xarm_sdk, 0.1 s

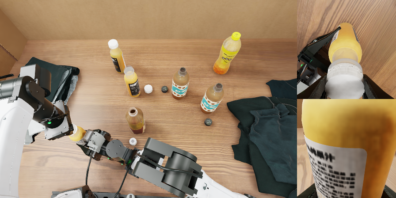R 218 305 65, 34 94 -5, 94 -34 0, 53. L 219 303 195, 2 -1 -100, 90 43 1, 37. Camera 49 8 752, 44 7 -89, 4 -100 -6
right.set_servo_cartesian([218.1, 305.0, 64.8, -179.1, -87.1, 69.2])
right.set_gripper_position(489)
left.set_servo_cartesian([219.3, 303.0, 195.2, 179.3, 0.8, 115.4])
left.set_gripper_position(347)

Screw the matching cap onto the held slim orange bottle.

right.set_gripper_position(451)
left.set_servo_cartesian([218.7, 303.0, 186.6, 180.2, -0.2, 88.9])
left.set_gripper_position(241)
